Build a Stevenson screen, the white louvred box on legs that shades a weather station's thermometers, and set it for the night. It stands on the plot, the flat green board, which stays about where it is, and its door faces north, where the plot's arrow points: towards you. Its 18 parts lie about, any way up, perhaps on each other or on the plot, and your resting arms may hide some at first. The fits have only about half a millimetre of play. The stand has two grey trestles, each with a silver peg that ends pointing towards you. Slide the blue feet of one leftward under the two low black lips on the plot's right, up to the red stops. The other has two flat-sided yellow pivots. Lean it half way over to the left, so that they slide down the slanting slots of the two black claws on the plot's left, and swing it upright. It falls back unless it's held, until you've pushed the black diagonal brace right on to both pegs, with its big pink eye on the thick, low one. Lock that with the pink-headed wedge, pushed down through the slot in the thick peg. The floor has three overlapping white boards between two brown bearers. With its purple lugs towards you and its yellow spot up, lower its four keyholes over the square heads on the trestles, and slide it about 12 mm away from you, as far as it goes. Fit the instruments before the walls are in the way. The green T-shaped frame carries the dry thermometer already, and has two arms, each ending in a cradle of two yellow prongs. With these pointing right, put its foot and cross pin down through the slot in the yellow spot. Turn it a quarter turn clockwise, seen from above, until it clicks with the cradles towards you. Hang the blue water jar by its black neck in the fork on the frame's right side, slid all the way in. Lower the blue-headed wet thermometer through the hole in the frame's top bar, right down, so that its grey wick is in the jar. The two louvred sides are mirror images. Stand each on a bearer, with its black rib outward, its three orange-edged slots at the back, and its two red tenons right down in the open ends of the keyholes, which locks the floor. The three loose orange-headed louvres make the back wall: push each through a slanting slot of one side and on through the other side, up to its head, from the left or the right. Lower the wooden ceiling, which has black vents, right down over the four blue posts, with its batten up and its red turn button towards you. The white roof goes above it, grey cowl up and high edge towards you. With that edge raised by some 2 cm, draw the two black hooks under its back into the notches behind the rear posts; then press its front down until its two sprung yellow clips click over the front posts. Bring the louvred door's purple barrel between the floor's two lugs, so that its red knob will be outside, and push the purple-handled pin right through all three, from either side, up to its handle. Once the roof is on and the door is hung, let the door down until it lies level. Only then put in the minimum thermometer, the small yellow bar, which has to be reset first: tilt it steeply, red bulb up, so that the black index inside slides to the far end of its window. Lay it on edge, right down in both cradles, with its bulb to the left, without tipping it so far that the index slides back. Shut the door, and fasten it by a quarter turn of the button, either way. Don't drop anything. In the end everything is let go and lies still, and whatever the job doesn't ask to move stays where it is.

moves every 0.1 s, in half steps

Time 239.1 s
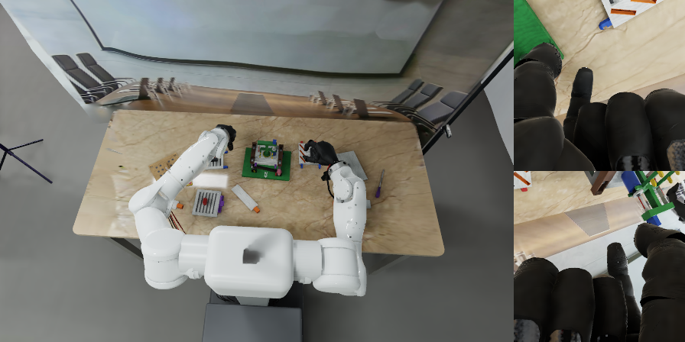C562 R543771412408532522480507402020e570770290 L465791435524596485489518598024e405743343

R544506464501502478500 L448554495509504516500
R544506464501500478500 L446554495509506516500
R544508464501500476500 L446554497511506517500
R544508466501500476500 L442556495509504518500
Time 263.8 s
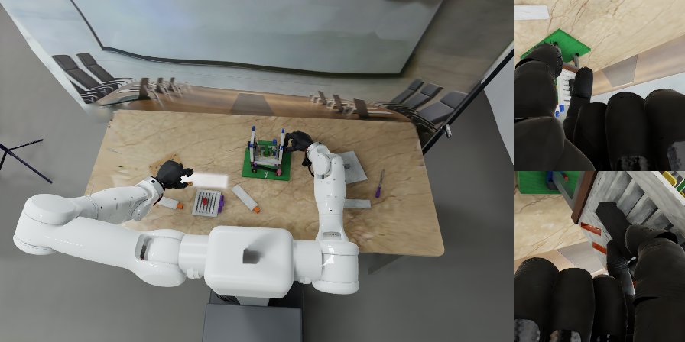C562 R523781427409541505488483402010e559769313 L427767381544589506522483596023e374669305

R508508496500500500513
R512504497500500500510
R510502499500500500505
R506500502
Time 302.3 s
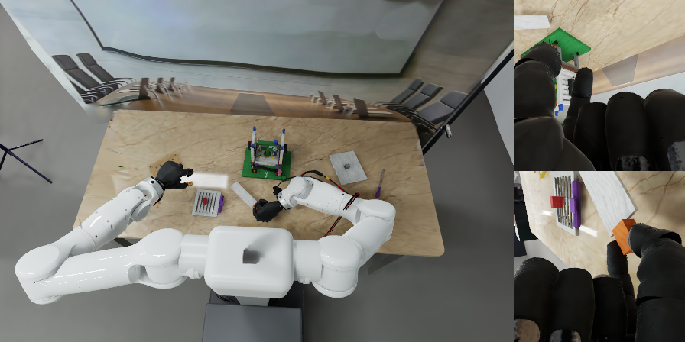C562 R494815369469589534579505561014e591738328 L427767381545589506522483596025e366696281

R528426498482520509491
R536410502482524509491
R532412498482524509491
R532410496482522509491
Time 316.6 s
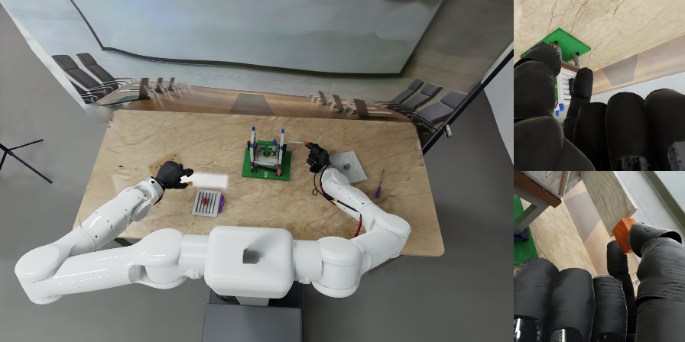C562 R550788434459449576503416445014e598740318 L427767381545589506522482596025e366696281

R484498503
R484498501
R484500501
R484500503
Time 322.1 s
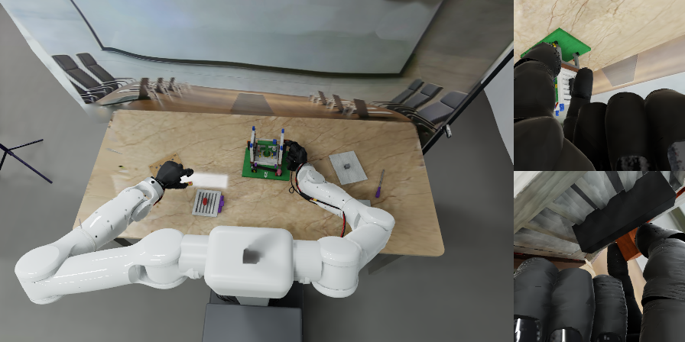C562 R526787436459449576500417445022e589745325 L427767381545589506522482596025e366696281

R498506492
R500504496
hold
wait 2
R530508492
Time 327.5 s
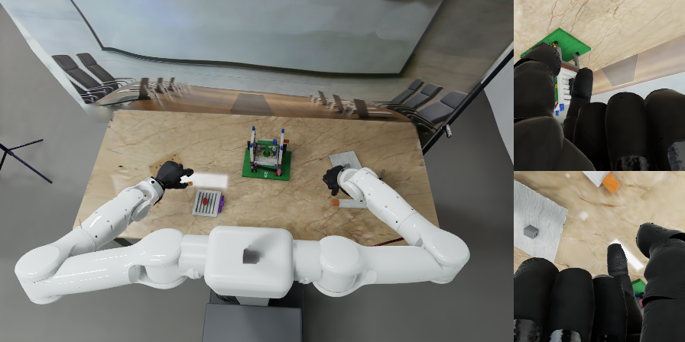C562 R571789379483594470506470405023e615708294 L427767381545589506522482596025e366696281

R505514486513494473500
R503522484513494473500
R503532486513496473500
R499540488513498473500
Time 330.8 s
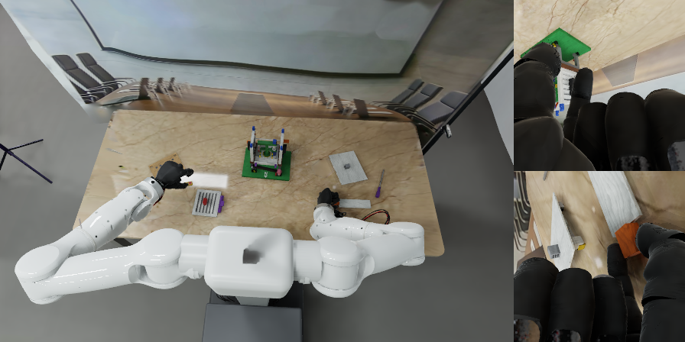C562 R580824379547588507501508400021e606733309 L427767381545589506522482596025e366696281

R494504502500500500480e498512492
R500502502500500500483e499508490
R500500500500502500490
R502500502500500500491
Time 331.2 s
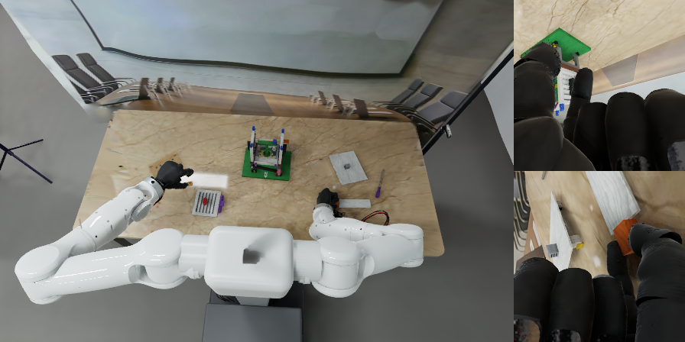C562 R580825379547588507501508400014e606734309 L427767381545589506522482596025e366696281

R500500502500500500491
R500482500
R500464500
R500452506
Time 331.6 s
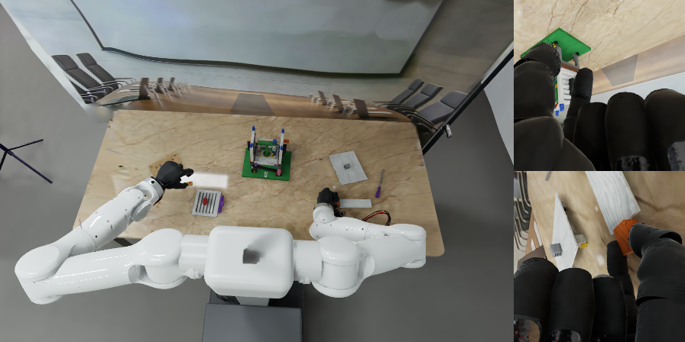C562 R580821379547588506501507400014e607732308 L427767381545589506522482596025e366696281

R500452508
R500470506
R500486506
R502494504
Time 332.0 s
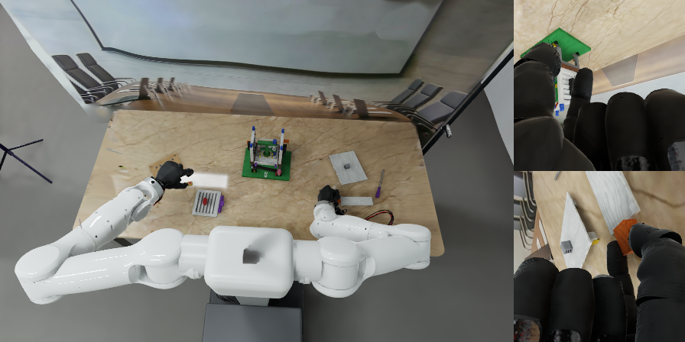C562 R580817379547588507501507400014e608729307 L427767381545589506522482596025e366696281

R502494504
R500496502
R500498502
R500498504
R500498504
R502498504
R502498504
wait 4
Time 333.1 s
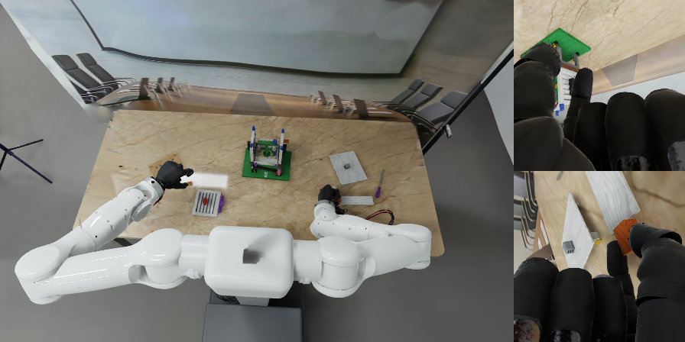C562 R580816379547588507501507400014e609728306 L427767381545589506522482596025e366696281

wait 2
R496454508495506510491
R495406518487512521491
R494376534489514525491
R492374536489514525491
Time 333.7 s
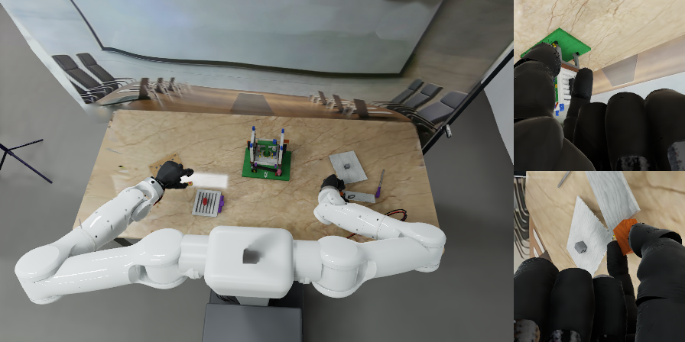C562 R579800382534594493492495400014e612720304 L427767381545589506522482596025e366696281

R494376532487514523491
R496374534489514523491
R496384536489514527491
R498394536490516529491
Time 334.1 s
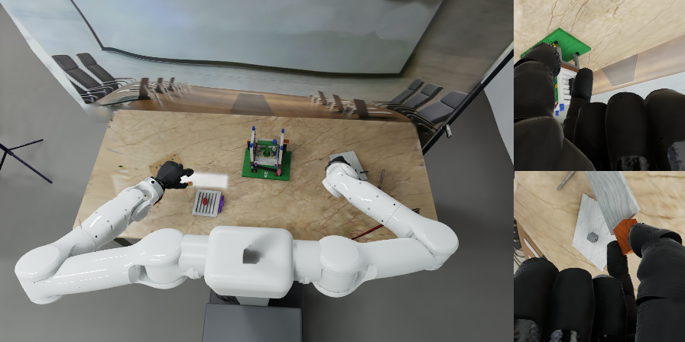C562 R577777387514597478484480403014e614713303 L427767381545589506522482596025e366696281

R502422534493518526491
R502446532495516524491
R499468524493514524491
R499476524493516524491
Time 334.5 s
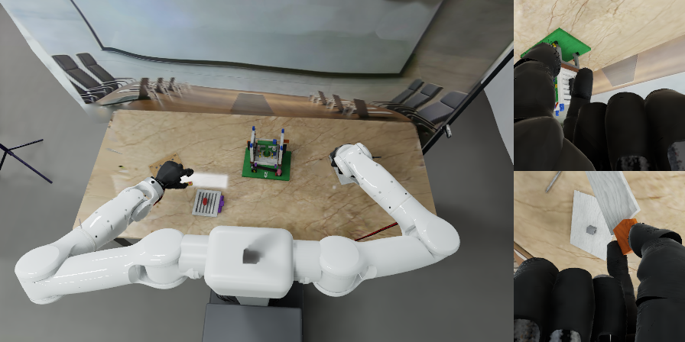C562 R577767392492596472477471407014e613711305 L427767381545589506522482596025e366696281

R497488522493516526491
R499494522495516526491
R499498522495516526491
R497500522494516528491
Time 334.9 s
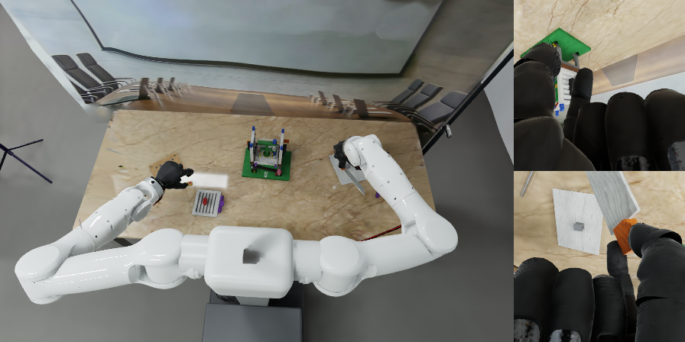C562 R576766396472592471474464411014e613711307 L427767381545589506522482596025e366696281

R497504520494518528491
R499504520494518528491
R499504520494516528491
R499504522496518528491
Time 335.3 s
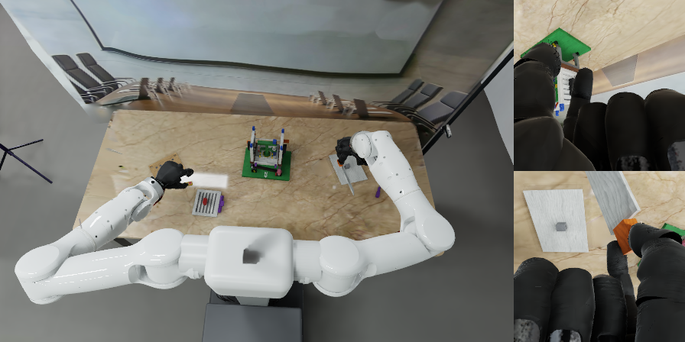C562 R575766401447580472472453416014e612713309 L427767381545589506522482596025e366696281

R499504520496518528491
R499506518496518528491
R499506518495518526491e494520504
R497506516495520526491e494520504
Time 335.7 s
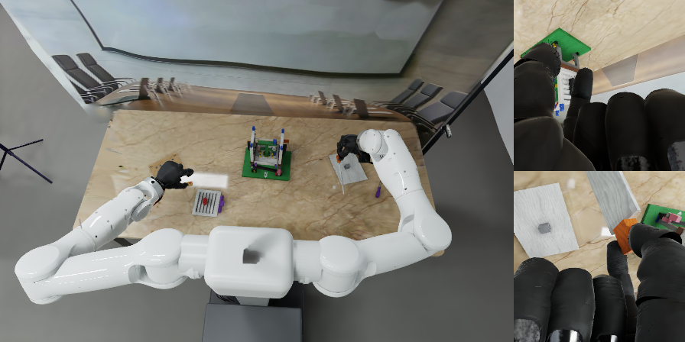C562 R575765405429567479472445421014e611715310 L427767381545589506522482596025e366696281

R495506516496520528491
R499508516497520526491
R499506516499522526491
R499506514499522526491
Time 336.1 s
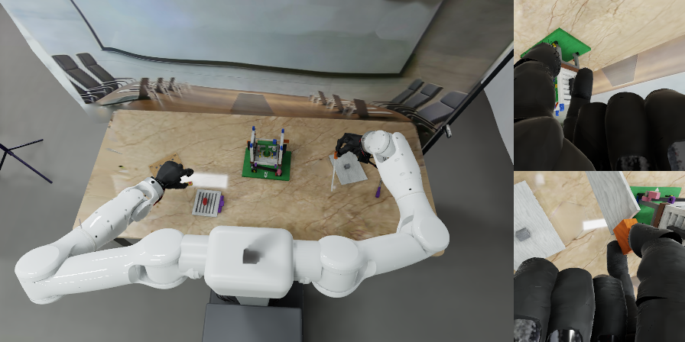C562 R573765409414550491473439426014e611718309 L427767381545589506522482596025e366696281

R501508514497522524491
R501508514497522524491
R499508514499522526491
R499508514499522526491
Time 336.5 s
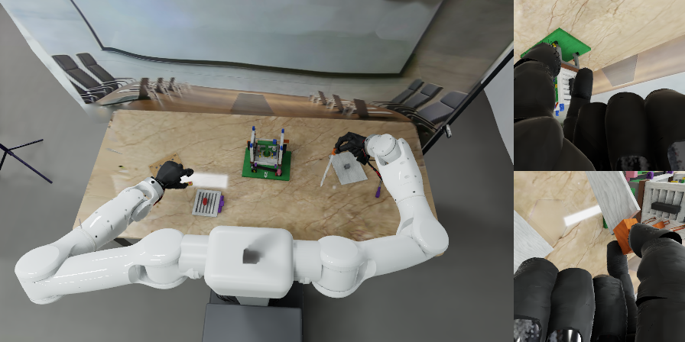C562 R573765413405532505474434430014e611719308 L427767381545589506522482596025e366696281

R501510512499522524491
R499508512499522524491
R499510512497522524491
R499510512497522524491
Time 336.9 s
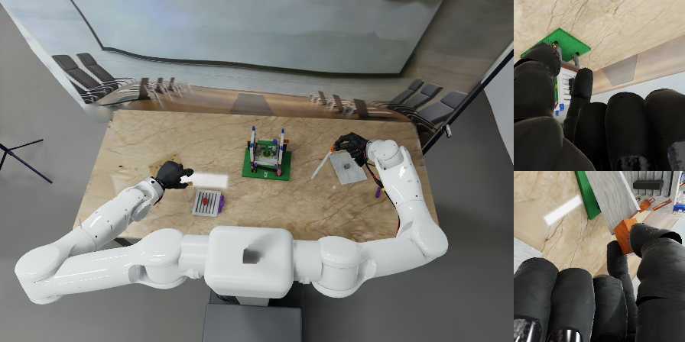C562 R573765417403514521475429434014e611722306 L427767381545589506522482596025e366696281

R499510512499522524491
R495512512499522524491
R493512512499522524491
R493514510497520526491
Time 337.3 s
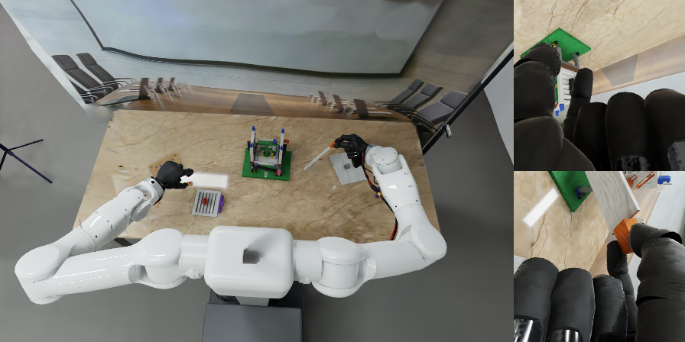C562 R573766420408496538478425438014e611724304 L427767381545589506522482596025e366696281

R493516510497520526491
R493518512497522524491
R493520510497524522491
R491520511497522522491
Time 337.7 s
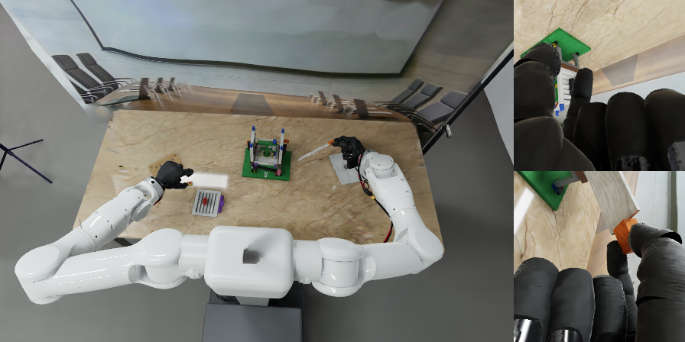C562 R572768424418481554481421442014e610728302 L427767381545589506522482596025e366696281

R489522511497522524491
R489522513497524524491
R489522511497522524491
R489522511497522524491
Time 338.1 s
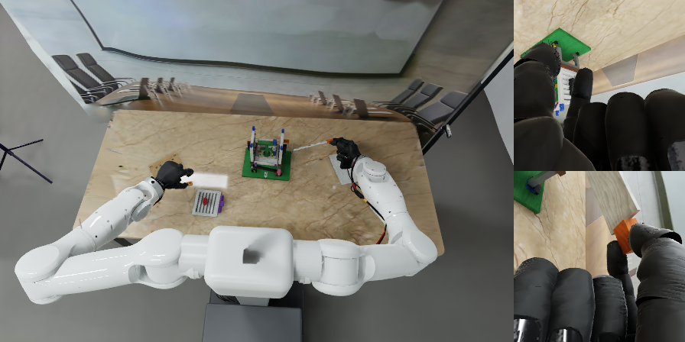C562 R571771427433468567485417446014e608733302 L427767381545589506522482596025e366696281

R491522511497524522491
R489522511497524522491
R487522511497520522491e478542497
R487520511497518520491e476542497
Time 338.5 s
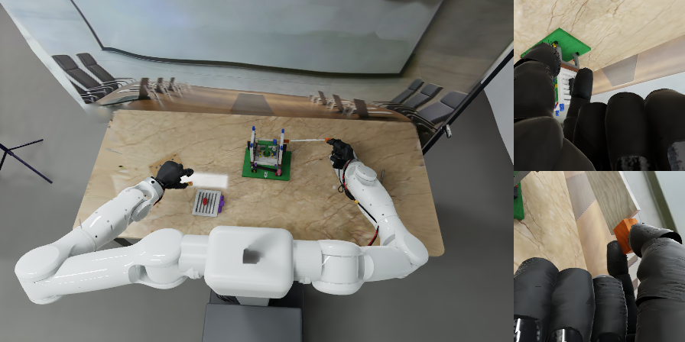C562 R570775430451460578489415449014e604739302 L427767381545589506522482596025e366696281

R486516509499512514491
R482514505500504506491
R484512505500502502491
R486512503498502502491
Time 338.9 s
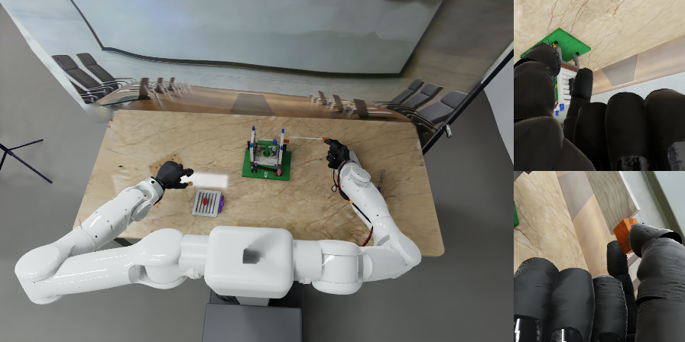C562 R568777432457458580491414450014e602744302 L427767381545589506522482596025e366696281

R484512503
R484510505500502502491
R484508505
R490506501
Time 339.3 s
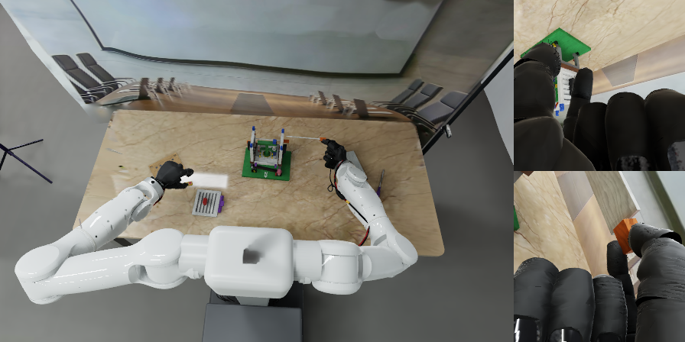C562 R566778433459457581491414450014e600745303 L427767381545589506522482596025e366696281

R494504498
R496502498
R496504498
R496504498
R496502498
R496502498
R496504498
R496504498
R496502498
R496502498
R496504498
R496504498
R496502498
R496502498
R496504498
R496504498
R496502498
R496502498
R496504498
R496504498
R496502498
R496502498
R496504498
R496504498
R494508500496498504491
R490514501494496508491
R490510501496496508491
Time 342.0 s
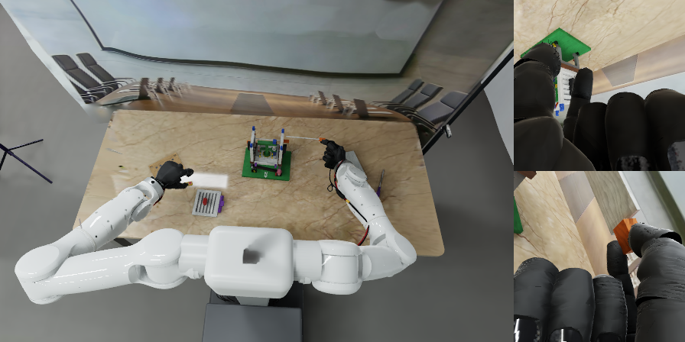C562 R565779433459458581494413452014e600746304 L427767381545589506522482596025e366696281

R494504500
R496502500
R496502498
R494502498
R494502498
R494502498
R494502498
R496502498
R496502498
R496502498
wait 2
